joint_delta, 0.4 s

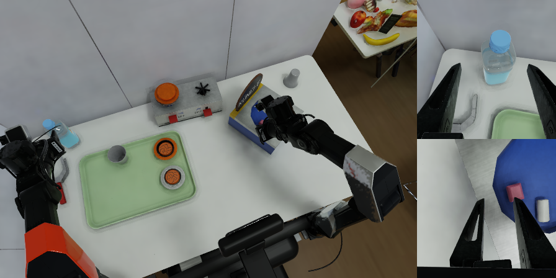R joints 18 96 -71 28 -5 5, 356 -236 130, 58 8 -81, 17 -99 2, 26. L joints 12 110 -91 6 -4 1, 511 423 207, 87 13 -48, 15 -99 -1, 65. Camera 91 58 903, 34 -13 -93, -35 -94 0

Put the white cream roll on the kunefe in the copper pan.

R349530419605618349501 L478584335590519487501
